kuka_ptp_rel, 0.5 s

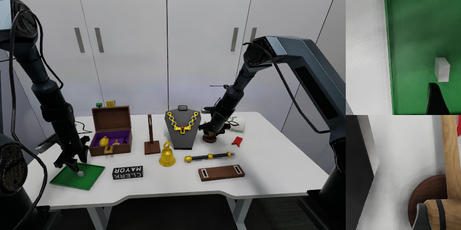R joints 16 142 -73 60 -10 -46, 470 -193 39, 50 1 -86, 1 -100 0, 48. L joints 9 123 -45 0 13 -66, 276 353 57, 0 0 -100, 97 -25 0, 37. Camera -175 34 505, 87 -5 -48, -6 -100 0

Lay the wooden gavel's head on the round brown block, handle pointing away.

R: PTP_REL {A1 -1.68, A2 -0.03, A3 0.56, A4 -22.23, A5 2.19, A6 14.67}
R: GRIP(4.0)
L: PTP_REL {A1 -7.65, A2 -2.08, A3 -1.94, A4 4.73, A5 6.68, A6 12.41}
L: GRIP(37.6)
